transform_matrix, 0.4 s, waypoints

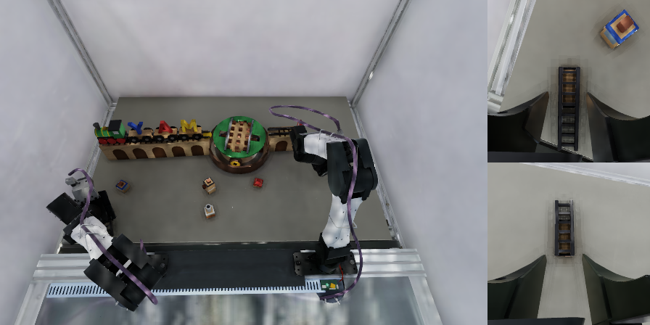R 350 -380 51, 17 -85 -50, -98 -20 2, 51. L 173 444 43, 67 24 -71, 34 -94 0, 52. Camera -184 -23 902, 54 -2 -84, -2 -100 2
right matrix: 0.119 -0.979 0.166 0.350 -0.484 -0.203 -0.851 -0.380 0.867 0.021 -0.498 0.051; gripper: 0.051
left matrix: 0.662 0.343 0.667 0.173 0.244 -0.939 0.241 0.444 0.709 0.003 -0.705 0.043; gripper: 0.052

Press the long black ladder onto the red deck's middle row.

right matrix: 0.117 -0.980 0.161 0.350 -0.491 -0.198 -0.848 -0.380 0.863 0.020 -0.505 0.050; gripper: 0.052
left matrix: 0.651 0.361 0.668 0.183 0.246 -0.933 0.265 0.449 0.719 -0.008 -0.695 0.032
